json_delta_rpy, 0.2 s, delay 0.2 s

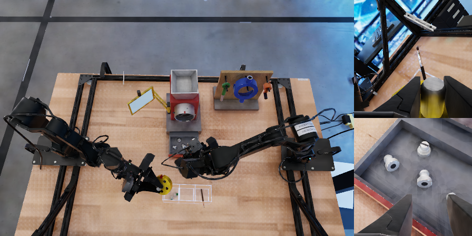R 5 -25 54, 55 40 -73, 59 -81 -1, 23. L -163 84 157, -43 -88 -18, -60 43 -68, 16. Camera -308 19 1022, 43 1 -91, 2 -100 0

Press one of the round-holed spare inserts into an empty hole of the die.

{"right": {"grip": 0.30}, "left": {"position": {"x": 19.6, "y": 6.8, "z": 1.5}, "rotation": {"roll": -7.9, "pitch": -13.9, "yaw": -0.4}, "grip": 0.00}}
